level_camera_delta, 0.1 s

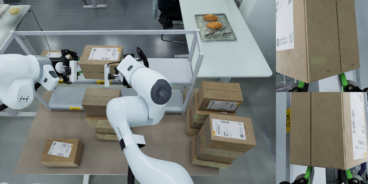R -97 587 539, -42 50 76, 6 -82 58, 45. L -288 590 557, 49 64 60, -6 71 -71, 46. Camera 1118, -5 82 56, 100 6 0

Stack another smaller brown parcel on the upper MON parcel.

R433494523501501500501 L448496519500499503500
